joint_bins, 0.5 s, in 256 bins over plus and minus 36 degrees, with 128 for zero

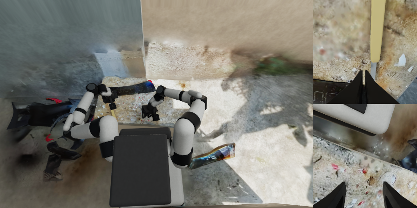R joints -56 25 -80 -80 -56 -57 -23, 304 21 58, -34 38 -86, -29 83 48, 43. L joints -18 55 -17 -104 -40 -55 -85, 421 268 85, 0 3 -100, -33 94 3, 3. Camera -180 -23 1201, 46 -3 -89, -4 -100 1

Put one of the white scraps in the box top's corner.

115 84 118 158 66 128 107 123 128 128 128 128 128 128 128 10
